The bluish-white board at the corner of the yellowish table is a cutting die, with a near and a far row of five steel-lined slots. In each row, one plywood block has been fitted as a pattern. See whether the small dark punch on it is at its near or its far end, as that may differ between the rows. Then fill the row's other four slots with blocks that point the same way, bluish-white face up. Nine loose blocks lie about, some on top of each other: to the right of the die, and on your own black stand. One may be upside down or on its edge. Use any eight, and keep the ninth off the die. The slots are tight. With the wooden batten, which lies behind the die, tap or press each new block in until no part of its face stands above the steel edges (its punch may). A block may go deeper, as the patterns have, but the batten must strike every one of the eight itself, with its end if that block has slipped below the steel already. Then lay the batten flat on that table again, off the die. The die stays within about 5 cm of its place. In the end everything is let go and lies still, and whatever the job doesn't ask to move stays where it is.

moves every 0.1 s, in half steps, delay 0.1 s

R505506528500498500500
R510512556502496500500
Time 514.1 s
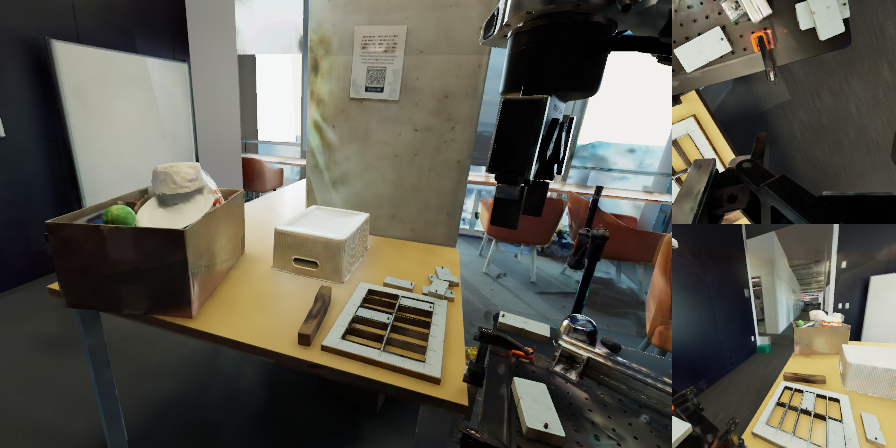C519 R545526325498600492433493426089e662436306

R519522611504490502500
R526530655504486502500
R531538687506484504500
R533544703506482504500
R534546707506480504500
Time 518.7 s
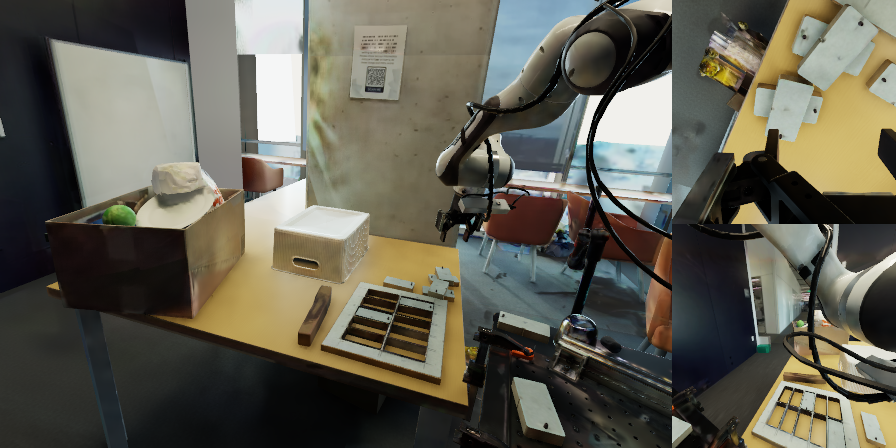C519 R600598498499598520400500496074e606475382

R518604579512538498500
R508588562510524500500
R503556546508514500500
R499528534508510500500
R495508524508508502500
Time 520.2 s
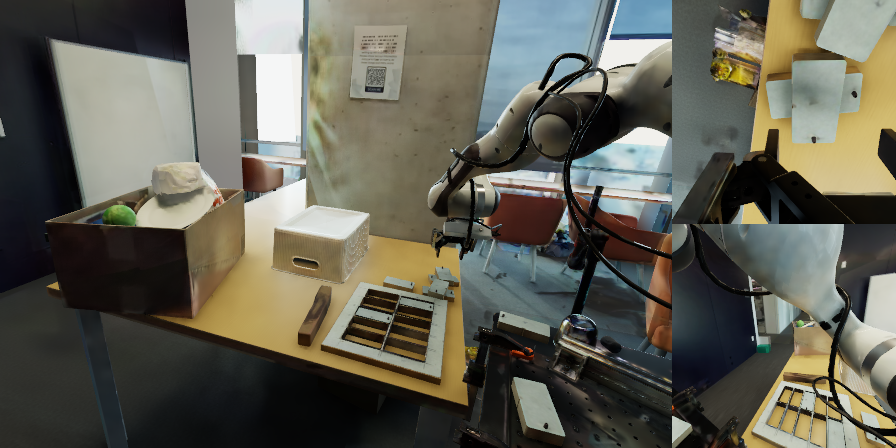C519 R602614508503597525401499513074e605496391

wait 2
R502528506
R504556514
R505580520
R507592526
R505590530
R501580530
R497554526
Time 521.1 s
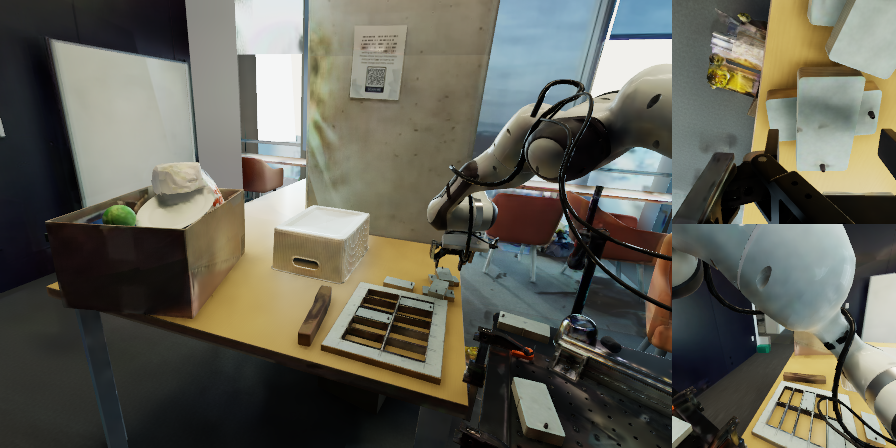C519 R603627510503597523401500513074e607504393

R495530520
R494512516
R494502510
R496500506
hold
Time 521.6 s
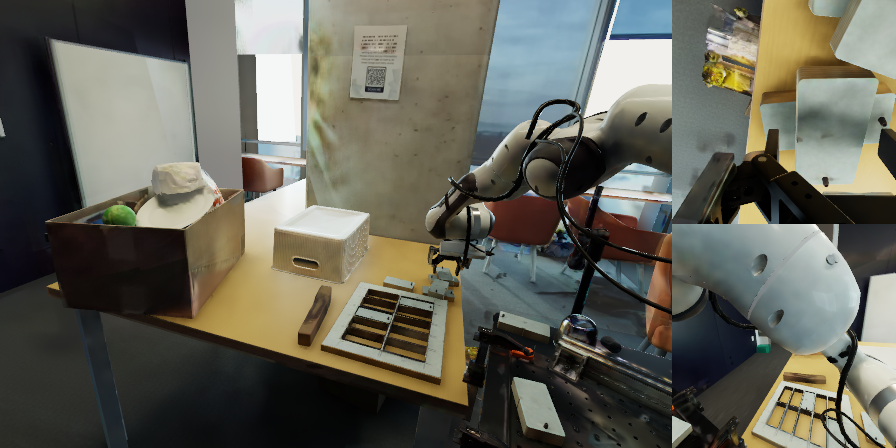C519 R603631513503597525401499513074e609512395

R500504500
R502506498
R502504498
hold
hold
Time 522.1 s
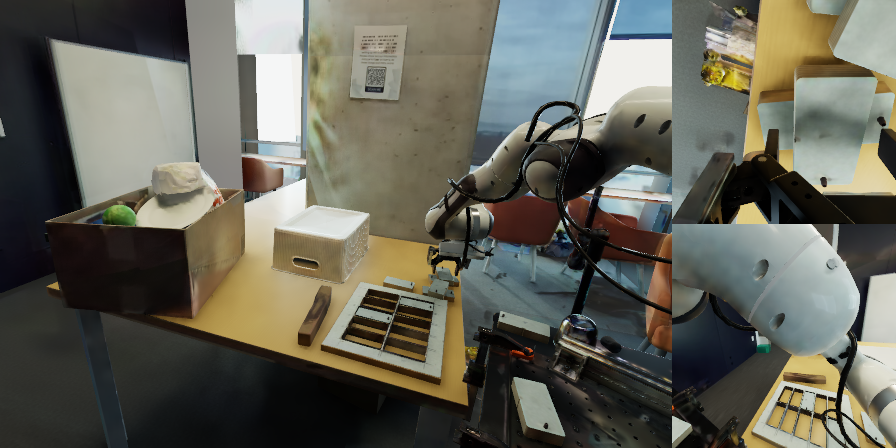C519 R603632513503597525401500513074e609512395

hold
hold
R502498498498500498460
R502498498498500498460
R502498498500500498460
R500500500500500500460
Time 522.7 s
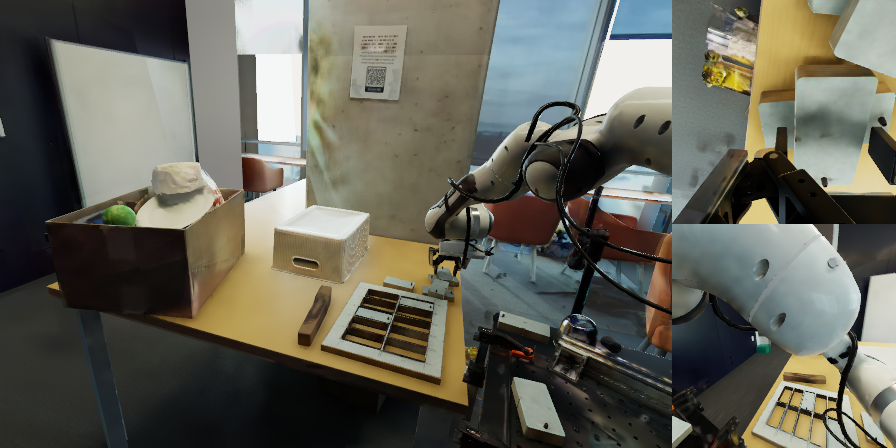C519 R603632513503597524401500513058e609512395

R500500498500500500460
R498500498500500500460
R498500498500500500460
R498500498500500500460
hold
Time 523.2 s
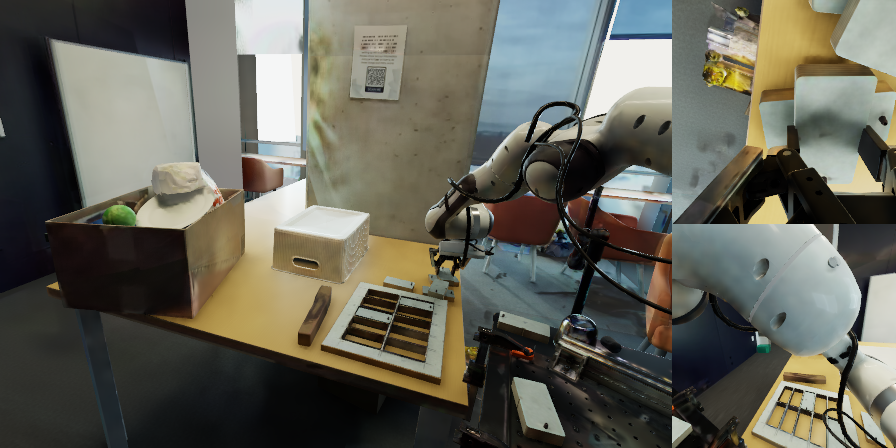C519 R603632513503597524401500513048e609512395

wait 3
R500472498
R502442498
R492410484500510500490
R483384466500520500490
R460396421498554500490
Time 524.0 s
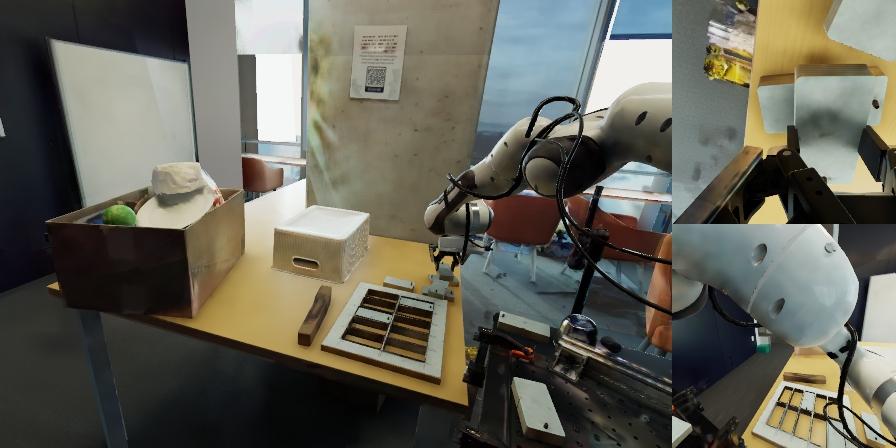C519 R602626514504596526401501514048e606509393

R441420382498582500490
R426450350498604500490
R420470336500614500490
R423482332502620500490
R428486336502624500490
